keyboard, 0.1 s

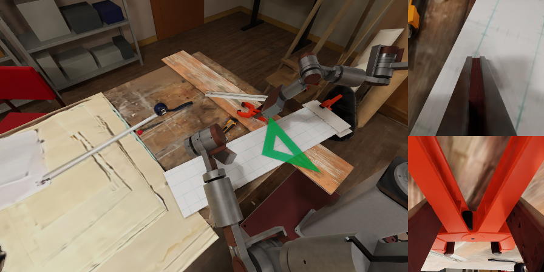R 272 693 680, -46 86 21, -43 0 -90, 45. L 90 687 459, 41 77 49, 77 0 -64, 0. Camera 725, 0 79 61, 100 0 0

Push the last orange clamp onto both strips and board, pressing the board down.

R> d1 x45
